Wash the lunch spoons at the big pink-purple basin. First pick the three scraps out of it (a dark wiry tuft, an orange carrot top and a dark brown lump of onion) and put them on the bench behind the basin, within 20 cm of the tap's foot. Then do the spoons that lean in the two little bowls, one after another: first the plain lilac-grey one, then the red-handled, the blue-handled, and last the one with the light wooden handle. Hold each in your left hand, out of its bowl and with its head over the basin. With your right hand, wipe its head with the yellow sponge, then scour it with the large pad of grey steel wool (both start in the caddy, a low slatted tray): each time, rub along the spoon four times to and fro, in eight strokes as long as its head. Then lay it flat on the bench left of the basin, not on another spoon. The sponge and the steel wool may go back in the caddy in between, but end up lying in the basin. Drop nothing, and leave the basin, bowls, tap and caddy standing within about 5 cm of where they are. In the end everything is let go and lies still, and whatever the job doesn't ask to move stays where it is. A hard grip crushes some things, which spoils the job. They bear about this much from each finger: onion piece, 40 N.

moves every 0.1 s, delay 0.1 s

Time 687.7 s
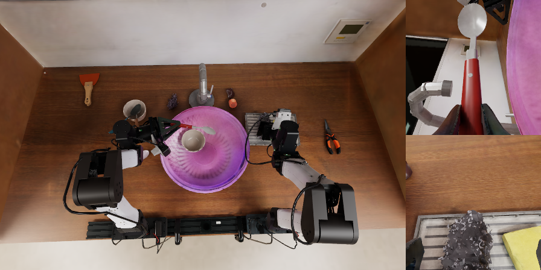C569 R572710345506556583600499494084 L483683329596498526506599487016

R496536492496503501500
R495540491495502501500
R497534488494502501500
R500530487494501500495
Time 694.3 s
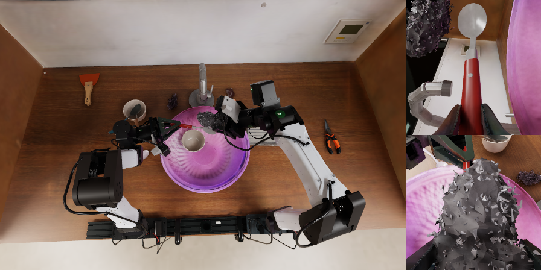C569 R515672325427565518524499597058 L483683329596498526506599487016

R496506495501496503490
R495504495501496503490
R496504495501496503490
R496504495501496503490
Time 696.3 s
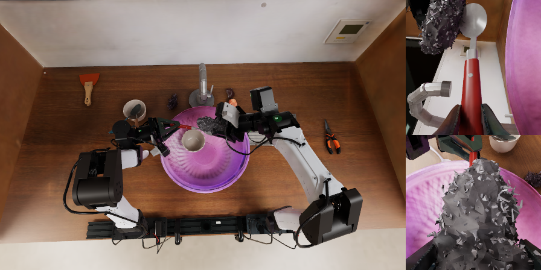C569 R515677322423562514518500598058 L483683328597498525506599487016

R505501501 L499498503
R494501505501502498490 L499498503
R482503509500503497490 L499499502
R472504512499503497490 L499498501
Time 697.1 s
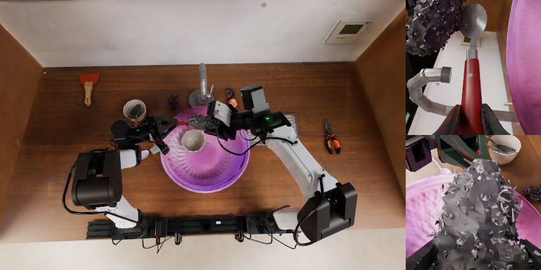C569 R504678324422561513514498599058 L481684331595498532507599484016

R503503510498506497490 L507497492504506501490
R516498508499506497490 L506495493504505501490
R528497505500506497490 L504495494504504501490
R538494502502506497490 L501496495503503500490
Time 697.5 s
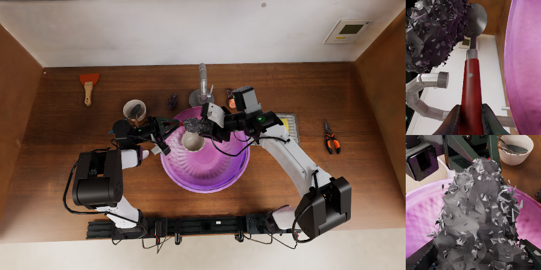C569 R505678322420560510514502599058 L483683330596498528506599486016

R543496503503506496490 L499497498
R544500503504506495490 L497500500
R535503506504505495490 L497502501
R528505508504505494490 L497502501
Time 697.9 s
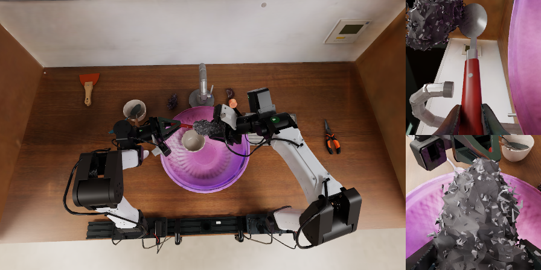C569 R513676320420559510515503599058 L484682329597498526505599489016

R512505511504505494490 L497502502
R499504513503505494490 L497502503
R487505516502506494490 L497502503
R478506519501506494490 L498502502
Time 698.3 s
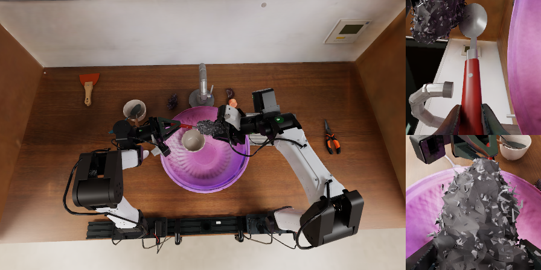C569 R512676321420559512514498599058 L483682329596498527506599487016

R475509520499507494490 L501502501
R473510519498507495490 L503502500
R478512515497506495490 L507502498
R488513514496507495490 L507502497
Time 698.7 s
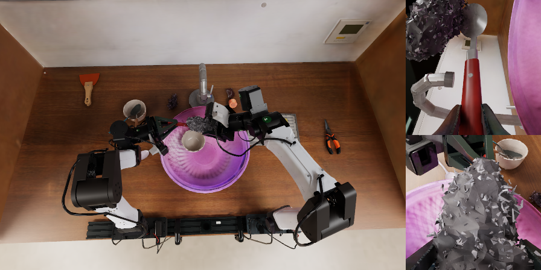C569 R503677323421560513514498599058 L481682330595498530507599487016

R505506512498507495490 L506502498
R514503507498506496490 L507501497
R526502503499505496490 L506501496501503500490
R535499500500504496490 L501501498
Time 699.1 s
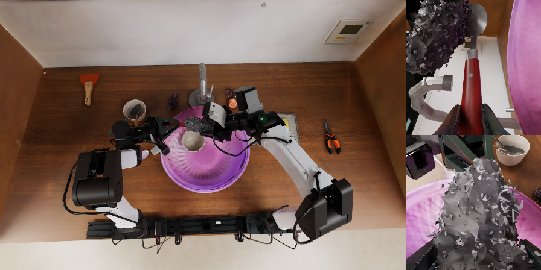C569 R505677322421560511515502599058 L484682329596497527506599488016

R540499500502504496490 L498501500
R542501503504505496490 L494502502
R538502508506506495490 L492502504
R535503510506507493490 L487502506498496500490
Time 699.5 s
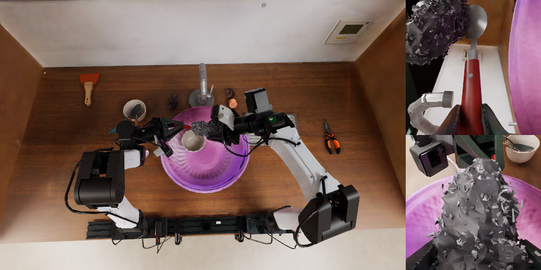C569 R512676318419558507513505599058 L486682328597497523506599488016

R517504515506507492490 L488502506499496500490
R503502517505507493490 L492502504
R490502520504507493490 L497502502
R480502523503507494490 L500502500
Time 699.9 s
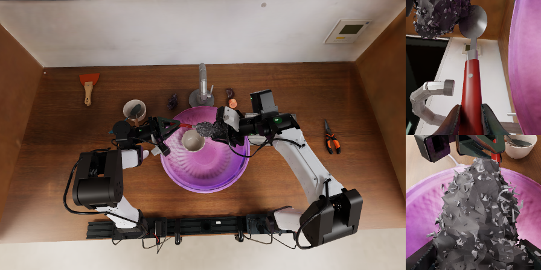C569 R512677319420560510513501599057 L483682329596497528506599488016

R476504525502508495490 L502502499
R473504523501507496490 L505500498
R478504517499506496490 L508498496501503501490
R481504512498504497490 L512497493502505501490
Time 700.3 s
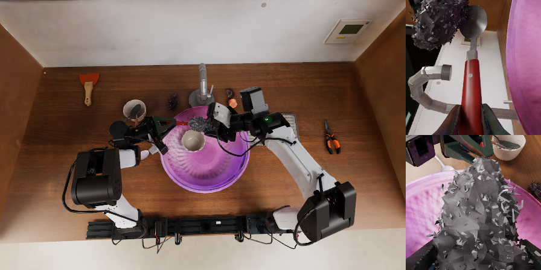C569 R507679325423562516518498598057 L479684332594498534508598484016

R493500505 L515494490504507501490
R505496501 L515492490505507501490
R518495498 L515492490505507501490
R529493495 L515492490505507501490
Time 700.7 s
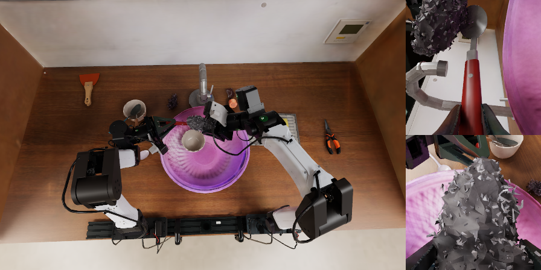C569 R507679324424563514519501598057 L480685331595499532507598484016

R532493495 L510492493504505500490
R534494497504501500490 L502492496504502500490
R530495503506503498490 L496494500
R526498507506504496490 L494497503
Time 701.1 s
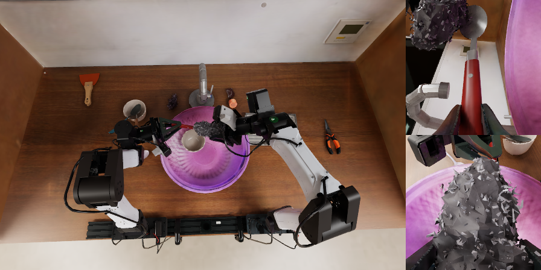C569 R513678318420560508514505599057 L484683329597498525506599488016

R513498514506505495490 L495499503
R501497518506506495490 L495500503
R489498522505507495490 L496500503
R479499524504507495490 L497501502
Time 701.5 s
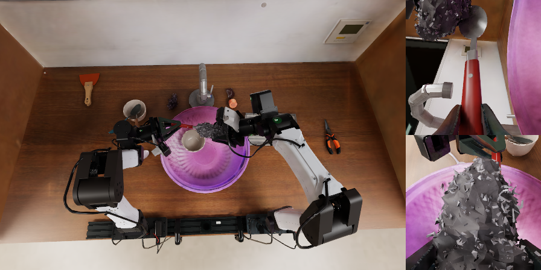C569 R512678320421560510514501599057 L482683330596497528506599488016

R475502525502508495490
R473504523501507496490 L504501499
R478506518499506496490 L508501496
R481507512498504497490 L512501493499506500490
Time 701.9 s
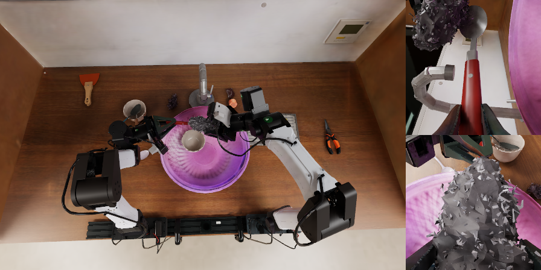C569 R507677325422561516518497598057 L479683332594497534507599488016

R493505504497502497490 L516501490499508500490
R503503499497501498490 L517501488500509500490
R516501495498501498490 L517501488500509500490
R527500493 L517501488500509500490
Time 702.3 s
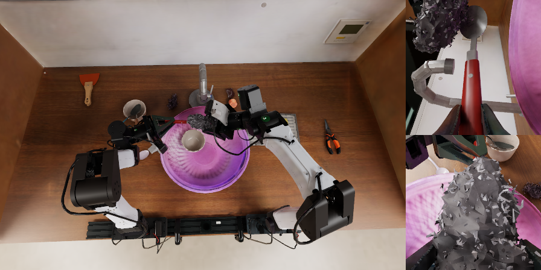C569 R507678325423562516519499598057 L479683332594498534507599488016

R533500494 L515501490500507500490
R534501496 L508501494500504500490
R529502502503502497490 L501501498
R525501507505504496490 L496502502
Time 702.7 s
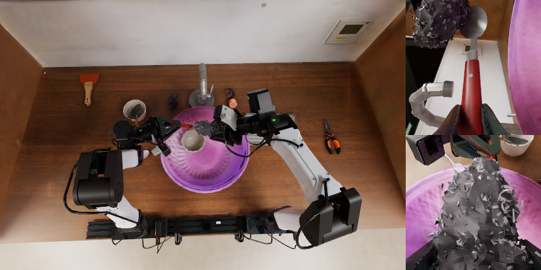C569 R513677318420560509514505599057 L485682328597497525506599488016

R524498511505505495490 L494502504499497500490
R524494512505507494490 L494502505499497500490
R530478513506507493490 L494502505499497500490
R534461513507507494490 L494502504499497500490
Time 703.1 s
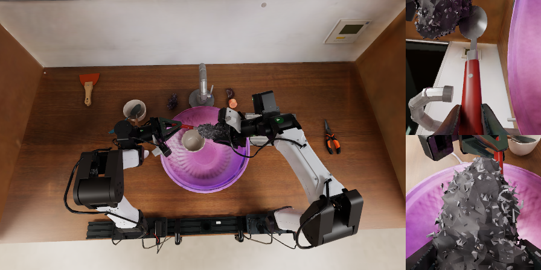C569 R516678316420560505513509599057 L484682328597497524506599488016

R528461517511507495490 L495502504
R515468516513504497490 L499501503
R508480510510502497490 L500501503
R507483510508503498490 L500501503
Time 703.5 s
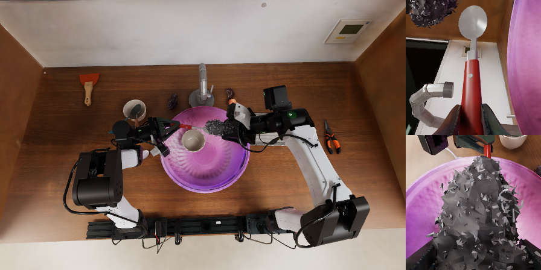C569 R522672318423563509517506598057 L483682328597497525506599488016

R507482510508503498490 L500501503
R507483510508503498490 L501501502
R506485508507502498490 L501500502
R504491504504502499490
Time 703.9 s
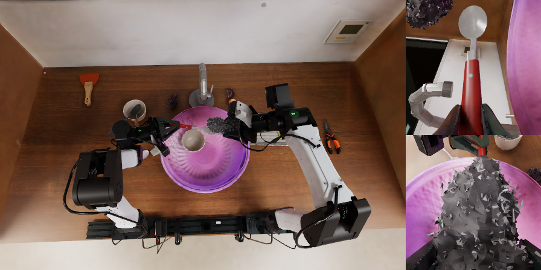C569 R523669320424563514518501598057 L483683329597497526506599487016

R502496502
hold
hold
hold
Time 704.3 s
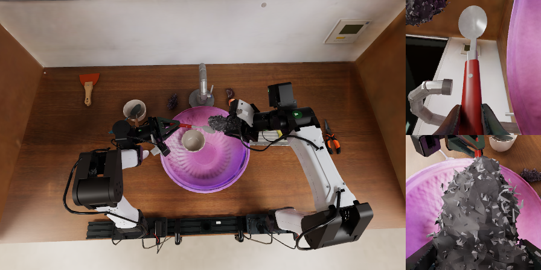C569 R524668320424563516519499598057 L483683329596497527506599487016

hold
R508500504500505501490 L485499503497496500490
R517500508500509501490 L470498506493493500490
R517501507499509501490 L469495505495493500490
R518506505497510500490 L466490505497492500490
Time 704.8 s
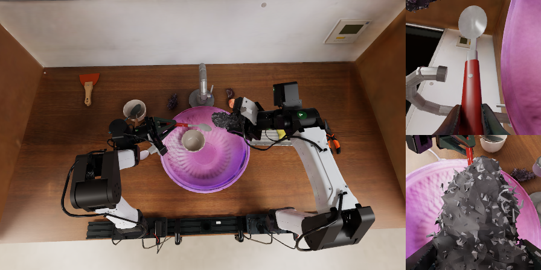C569 R528666323425562523526496597057 L476684331594500534508597478016

R519510506496511500490 L464491505495492499490
R522511507496513500490 L458490506494491499490
R515511504496510500490 L471490503497495500490
R516511503496510501490 L472489502499496501490
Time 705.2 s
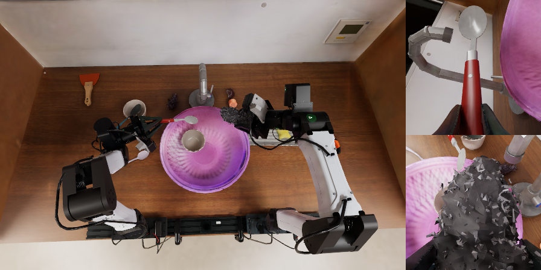C569 R535665326428562533538495593057 L463683334589504546514593466016

R519511505496512501490 L468488503498495501490
R523511507496514501490 L459487505497493501490
R516511504495511501490 L471486503502496502490
R515513503495511501490 L472485504504496503490
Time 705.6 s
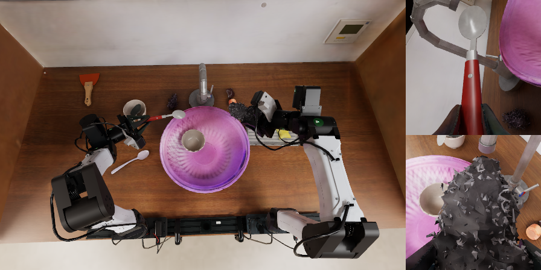C569 R540665329432561541548494588057 L453683336584508553518588457016

R517515505496512501490 L468487504500495502490
R521515506496514501490 L459486506498493501490
R515514503495511501490 L470485505504496504490
R514516503495511501490 L470488506503495504490
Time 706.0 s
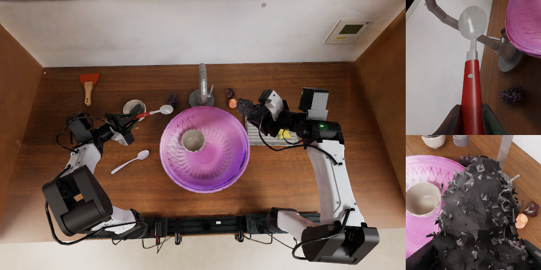C569 R546666331437560549558494581057 L442680338580513559523584451016

R516518504495512502490 L466493507499494502490
R519520505495514502490 L456493510496491501490
R514518502495511502490 L467497508498494501490
R513520502495512502490 L467500507497493501490
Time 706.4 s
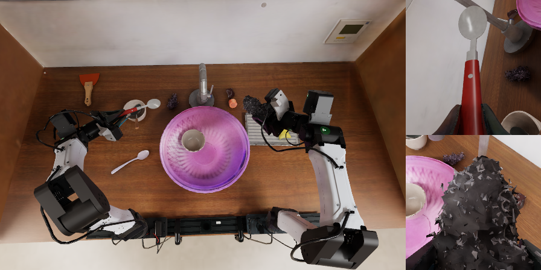C569 R551668333443560556567495574057 L431678340574518565526582449016

R514522503496514502490 L464502507494492499490
R516525503495515502490 L457502508492490499490
R517529503494517502490 L455506507491489499490
R517532504495518502490 L455511505490488499490
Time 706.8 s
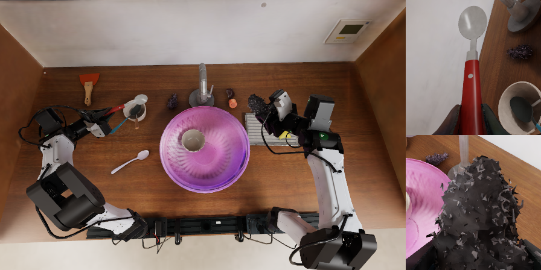C569 R555671336450558564576494565057 L420678342567524571532576444016

R515532502494517502490 L460513503490489498490
R516538501494519502490 L462518500487491494490
R516542502495522502490 L462521499483492490490
R515549501494524503490 L461527497483492489490
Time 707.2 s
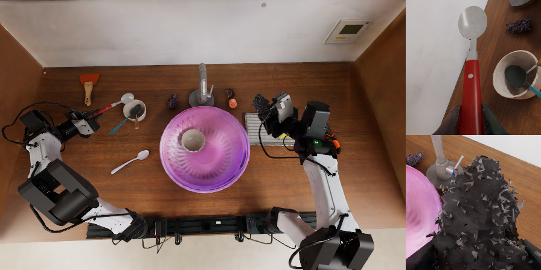C569 R561680339464556574588494548057 L406683341560535572544561434016

R514553500494525503490 L462531495484493490490
R509542497493519503490 L475522496490496494490
R509542497493519503490 L478524496491496494490
R510543499495519502490 L478526494489495493490
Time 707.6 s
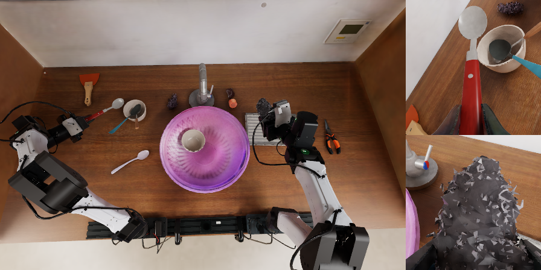C569 R563688340477554581595495530057 L398691339558543569553545428016

R507543497494516502490 L480525494491495492490
R509551495492518502490 L478530492489494491490
R510550497494520502490 L478532491487494490490
R509547496493517502490 L480527493489495491490
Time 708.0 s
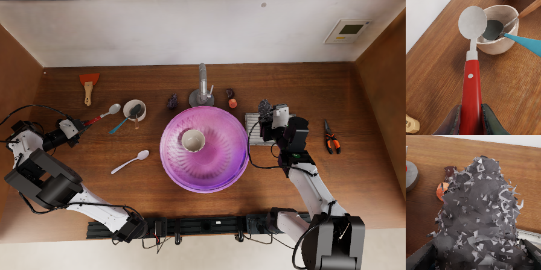C569 R565695342487553584598497517057 L393699336558547566559532426016

R510550494492518502490 L479531491488494490490
R511548495494519502490 L478533490486493489490
R508545493494517501490 L480529492488493491490
R510548491493517501490 L480532491487493490490
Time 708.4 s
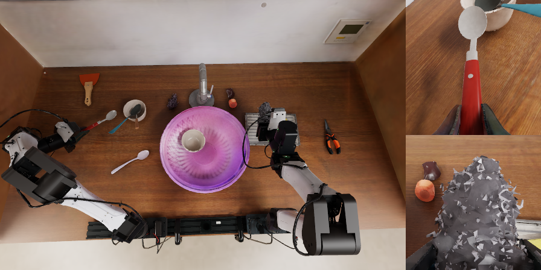C569 R567706343499555584600499502057 L387708333559553562564516425016

R510547492495518501490 L481534491486492489490
R509549490494515501490 L483536493489493490490
R508549487493512500490 L488536494492494492490
R506545488494508500490 L494533497496496494490
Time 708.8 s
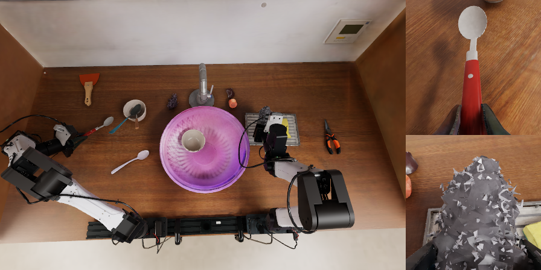C569 R569715345509554583599501489057 L382718331559557557568502427016

R503544488495505499490 L496532500499497496490
R501537486494503499490 L497523501500497496490
R500528485493502499490 L499515500500497495490
R500517487495502499490 L499509500500497495490
